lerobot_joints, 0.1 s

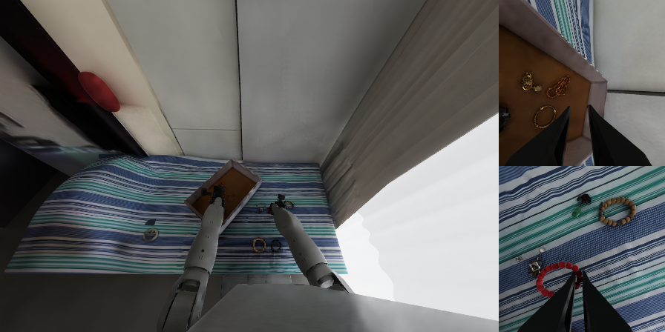R joints -4 -2 18 63 -50 -34 -43, 502 -127 67, 27 -10 -96, -38 -93 -1, 11. L joints 1 5 -5 -69 81 -7 -18, 624 260 169, 80 16 -58, 60 -24 76, 29. Torso joints -194. Base. Camera 159 58 1052, 59 0 -81, 0 -100 0
{"right_j1.pos": -3.9, "right_j2.pos": -2.4, "right_j3.pos": 18.4, "right_j4.pos": 63.0, "right_j5.pos": -50.4, "right_j6.pos": -34.2, "right_j7.pos": -43.4, "right_grip.pos": 12, "left_j1.pos": 1.5, "left_j2.pos": 5.1, "left_j3.pos": -5.1, "left_j4.pos": -68.6, "left_j5.pos": 81.0, "left_j6.pos": -7.2, "left_j7.pos": -18.0, "left_grip.pos": 33, "t1.pos": -194.4, "forward.pos": 0.0, "left.pos": 0.0, "turn_left.pos": 0.0}

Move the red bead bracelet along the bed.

{"right_j1.pos": -0.6, "right_j2.pos": -3.9, "right_j3.pos": 18.0, "right_j4.pos": 66.8, "right_j5.pos": -50.7, "right_j6.pos": -34.7, "right_j7.pos": -43.4, "right_grip.pos": 5, "left_j1.pos": 1.5, "left_j2.pos": 5.1, "left_j3.pos": -5.1, "left_j4.pos": -68.6, "left_j5.pos": 81.0, "left_j6.pos": -7.2, "left_j7.pos": -18.0, "left_grip.pos": 34, "t1.pos": -194.4, "forward.pos": 0.0, "left.pos": 0.0, "turn_left.pos": 0.0}
